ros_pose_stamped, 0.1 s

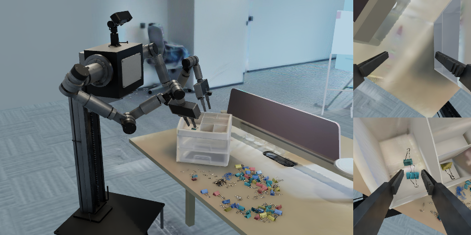R 379 116 202, 14 51 -85, 96 -26 0, 35. L 391 391 206, 29 -3 -96, 1 -100 4, 92. Camera 944 -1678 932, -32 88 -34, 94 34 0
right_pose: {position: {x: 0.3785, y: 0.1158, z: 0.2022}, orientation: {x: -0.764, y: -0.583, z: -0.221, w: 0.167}}
right_gripper: {position: 0.0350}
left_pose: {position: {x: 0.3909, y: 0.3910, z: 0.2064}, orientation: {x: 0.989, y: 0.008, z: 0.147, w: 0.017}}
left_gripper: {position: 0.0920}

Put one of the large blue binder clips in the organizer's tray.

right_pose: {position: {x: 0.3847, y: 0.1049, z: 0.2352}, orientation: {x: -0.761, y: -0.585, z: -0.224, w: 0.168}}
right_gripper: {position: 0.0339}
left_pose: {position: {x: 0.3908, y: 0.3911, z: 0.2062}, orientation: {x: 0.989, y: 0.009, z: 0.147, w: 0.017}}
